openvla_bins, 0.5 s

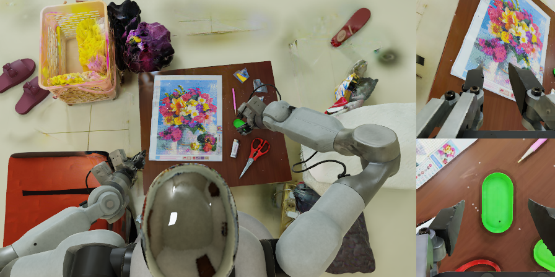R 140 -61 1438, -30 5 95, 64 -73 24, 63. L -238 52 1262, 19 -44 88, 83 -40 -38, 25. Camera 1397, -1 -31 -95

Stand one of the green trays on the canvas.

129 135 148 128 128 128 176 129 129 128 127 128 127 70
